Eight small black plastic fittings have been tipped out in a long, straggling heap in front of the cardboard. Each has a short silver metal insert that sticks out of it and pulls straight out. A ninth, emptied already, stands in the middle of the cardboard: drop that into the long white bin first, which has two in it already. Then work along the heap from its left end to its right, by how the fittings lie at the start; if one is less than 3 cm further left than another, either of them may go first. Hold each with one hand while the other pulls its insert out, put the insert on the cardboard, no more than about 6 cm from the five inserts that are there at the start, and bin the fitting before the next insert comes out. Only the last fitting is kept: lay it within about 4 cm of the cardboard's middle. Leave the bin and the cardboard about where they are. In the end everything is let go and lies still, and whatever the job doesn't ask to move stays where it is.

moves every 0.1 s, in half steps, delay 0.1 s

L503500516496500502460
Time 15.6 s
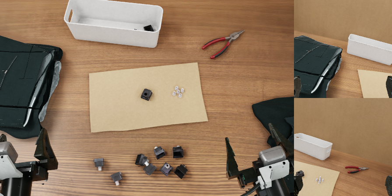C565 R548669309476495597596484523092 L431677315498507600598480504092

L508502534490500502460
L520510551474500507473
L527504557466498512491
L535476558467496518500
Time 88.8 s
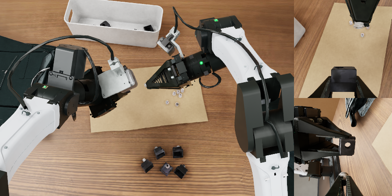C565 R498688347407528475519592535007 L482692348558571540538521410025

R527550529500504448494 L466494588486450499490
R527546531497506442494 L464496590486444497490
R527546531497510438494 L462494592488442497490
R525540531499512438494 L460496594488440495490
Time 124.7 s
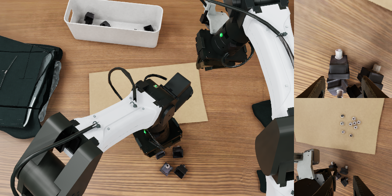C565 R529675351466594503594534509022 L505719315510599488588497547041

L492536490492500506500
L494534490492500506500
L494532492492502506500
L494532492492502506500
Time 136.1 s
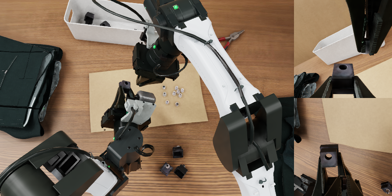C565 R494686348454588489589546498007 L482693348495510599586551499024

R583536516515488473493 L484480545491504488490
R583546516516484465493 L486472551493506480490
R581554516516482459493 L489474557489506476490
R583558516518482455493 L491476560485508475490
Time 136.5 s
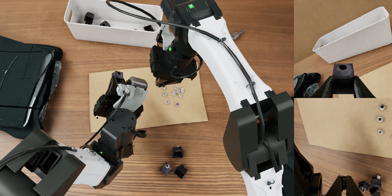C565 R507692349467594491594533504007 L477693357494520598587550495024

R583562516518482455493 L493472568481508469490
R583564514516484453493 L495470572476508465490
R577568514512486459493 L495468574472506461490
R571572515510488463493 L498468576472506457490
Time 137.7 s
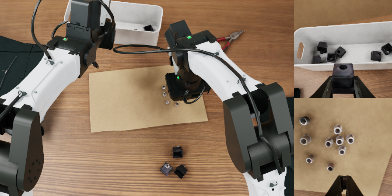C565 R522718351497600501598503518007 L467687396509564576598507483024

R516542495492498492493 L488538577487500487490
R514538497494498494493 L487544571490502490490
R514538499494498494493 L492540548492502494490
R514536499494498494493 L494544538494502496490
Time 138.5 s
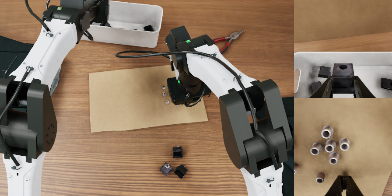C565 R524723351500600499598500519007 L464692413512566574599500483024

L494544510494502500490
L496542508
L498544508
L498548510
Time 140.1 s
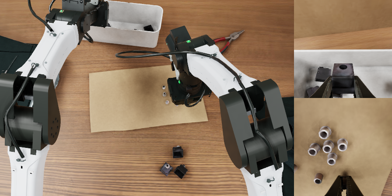C565 R524723351500600499598500518007 L463701416513568572599500483024

hold
R500500500500500500514 L500502500500500500523
R498500500500500500511 L500502500500500500523
R500498500500500500508 L500502498498500500518
R500500500
hold
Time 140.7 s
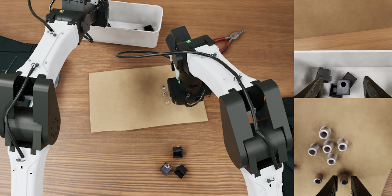C565 R524723351500600499598500518018 L463701416513568572599500483045

hold
L500482500
L500466500
R500482500 L503446488
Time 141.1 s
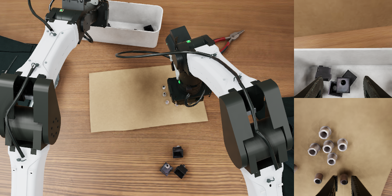C565 R524723351500600499598500518018 L463700416512569571598500483045

R500466500 L505434476
R496442496 L510432449
R490418500 L513420429502498498500
R480404493512504503500 L514412419500496496500
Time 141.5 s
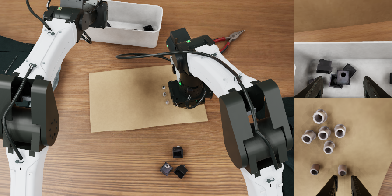C565 R526723346503600491598499518018 L462698410512573568598500483045

R469392485518508505500 L522416417496494496500
R462394468518516505505 L524434411486490497500
R463412444510522504505 L520450409480488495500
R467432431506532500500 L514458411474482495500
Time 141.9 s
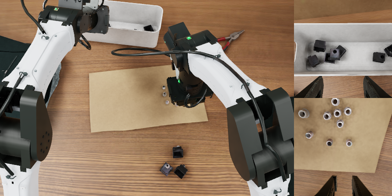C565 R523711344501600497599499515021 L465691399513577562599497483045

R471442429504538500500 L510456411472478497500
R471442429506544500500 L512448417472476497500
R471442429508546500500 L517430429476474497500
R471444427508548500500 L519426433478472497500
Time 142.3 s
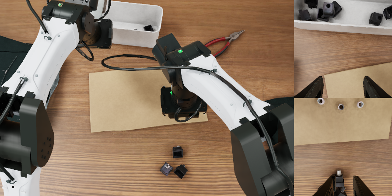C565 R518705331502600496600498497022 L467691380508592537600494493045

R473448425508548500500 L517442435474472499500
R473458425508544500500 L517466433472472501500
R474464423508540500500 L517486433470472503500
R476478423508532500500 L517496429472474505500
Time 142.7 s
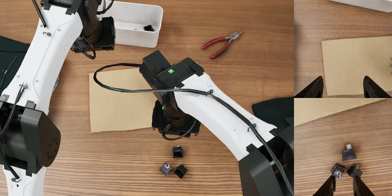C565 R513701318503600497598496478022 L469683367504598520600495506045

R477488431508526500500 L519494435478478505500
R484490453508520500500 L514490455486484505500
R489500472508514502500 L512488459492486502500
R493506484508510504500 L510490463494488502500
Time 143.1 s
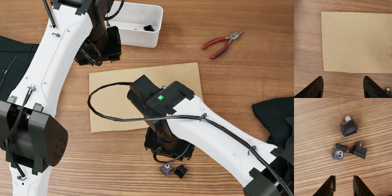C565 R511702308505600496595495470022 L471682359501600509599498513045

R495508484506506502500 L508492456492490502500
R493504484506504502500 L506486454494492502500
R492498490508504502500 L504480460496494502500
R494496494508502504500 L502470462
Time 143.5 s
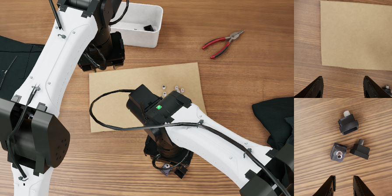C565 R510707306505600496594494468022 L472685355499600503599501517045

R496496498508502504500 L502466464
R498498498506502502500 L502468464
R496498500506502502500 L504468464502496500500
R496500500506502502500 L504472466
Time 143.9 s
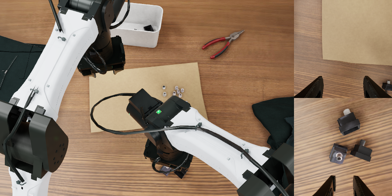C565 R510709306504600497594495467022 L472684352498600502598501517045

R496498498 L505474472
R498494498 L503474476
R496490500 L501474480
R496490500 L501474480
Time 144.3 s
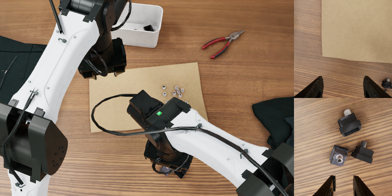C565 R510710305504600497594495467022 L473684351498600501598502518045

R496490500 L501474480
R496490500 L501474480
R496490500 L501476486
R496490500 L500486492
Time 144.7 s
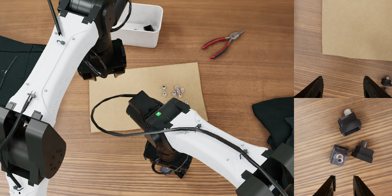C565 R510710305504600498594495467022 L473682349499600503598501518045

R498490502 L498498496
R498492502 L498506498
R500496500 L500504500
hold
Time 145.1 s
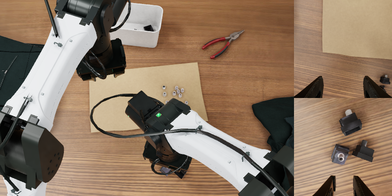C565 R510709305504600499594496466022 L473680348499600503598501519045

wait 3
R496514502502492504500
R492528504504486506500
R496536500502482504500
R500536496500482502500
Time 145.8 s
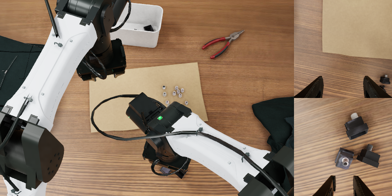C565 R509711307501600502595500468022 L473680348499600503598501519045

R500530496498484502500
R500528496496488500500
R500526496496492498500
R500530494494494498500
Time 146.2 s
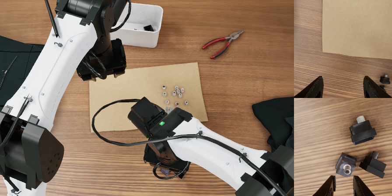C565 R508714307499600505596502473022 L473680348499600503598501519045

R502530494494494498500
R504532492492494496500
R504534492492494496500
R504534492492496496500
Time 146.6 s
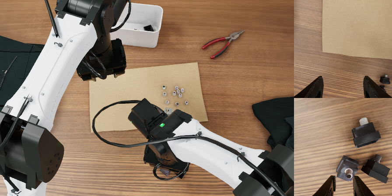C565 R508716307498600506597503474022 L473680348499600503598501519045

R504528492492496496500
R504524492492496496500
R502520494494496498500
R502520494494496498500
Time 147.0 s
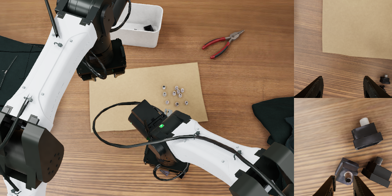C565 R508718307498600505597503474022 L473680348499600503598500519045

R504520492494496496500
R504518492494496496500
R502514494494496498500
R500508496
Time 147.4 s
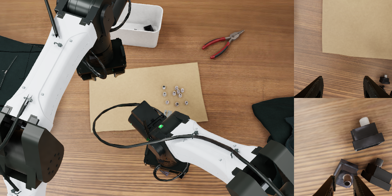C565 R509719307500600504597501475022 L473680348499600504598500519045

R498504498
hold
hold
hold
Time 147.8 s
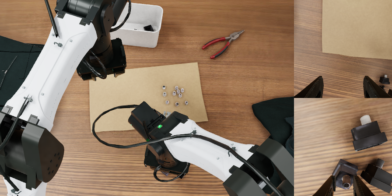C565 R509720306500600502597501476022 L473680348499600504598500519045

hold
hold
hold
R500498502500502500477
R500498502500502500477
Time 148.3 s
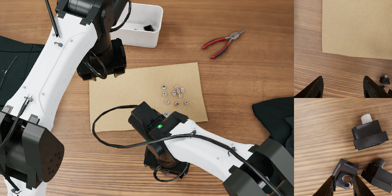C565 R509720306500600502597501476014 L473680348499600503598500519045

R498498502500502500494
R498498502500500500494
R498498502500500500494
R498482502
R498464502
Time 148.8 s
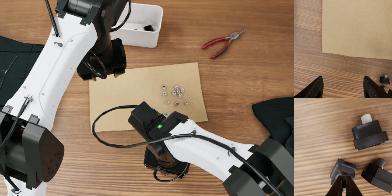C565 R509720306500600501597500476006 L473680348499600503598500519045

R494448506
R487436515508500506494
R481430521520494509494
R479428527529490513494
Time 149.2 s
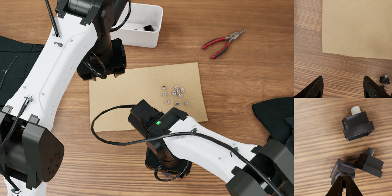C565 R510716304503600498597497476006 L473680348499600503598500519045

R478432533541482510494
R480438535548476508494
R482450535552472504494
R493462528550474496494
